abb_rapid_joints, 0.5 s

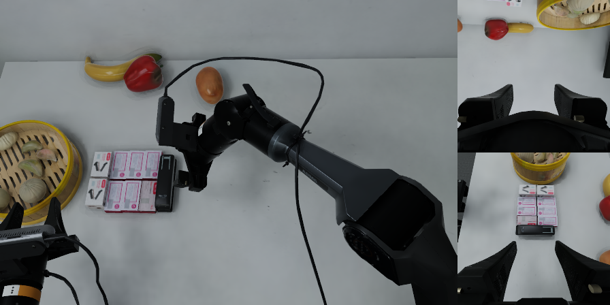R joints 45 125 -101 27 51 -60, 314 126 114, 0 52 -85, 100 2 1, 70. L joints -16 6 -6 56 29 -61, 191 334 214, 96 16 -24, -16 99 0, 52. Camera 3 2 830, 43 4 -90, 3 -100 -3
T_ROB_R: MoveAbsJ [44.6,124.6,-101.5,26.6,50.6,-60.0], vmax, fine, tool0;
T_ROB_R: g_MoveTo 69.9;
T_ROB_L: MoveAbsJ [-16.1,6.0,-5.7,56.5,28.7,-61.1], vmax, fine, tool0;
T_ROB_L: g_MoveTo 51.9;

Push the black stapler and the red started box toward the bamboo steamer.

T_ROB_R: MoveAbsJ [44.0,124.4,-100.8,27.3,51.2,-60.5], vmax, fine, tool0;
T_ROB_R: g_MoveTo 70.2;
T_ROB_L: g_MoveTo 52.4;
